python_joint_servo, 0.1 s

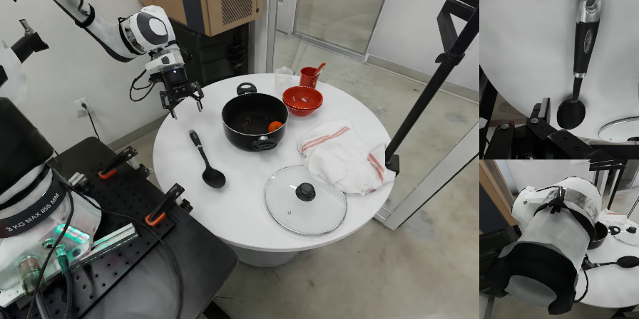R joints 58 52 -32 -110 7 126 141, 461 138 121, -25 -51 -82, 90 -43 0, 88. Camera 73 -434 650, 49 43 -76, 63 -78 -4
arm.servo_j([1.015, 0.901, -0.564, -1.927, 0.114, 2.199, 2.454])
arm.gripper.move(0.088)

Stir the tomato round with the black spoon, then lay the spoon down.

finish()
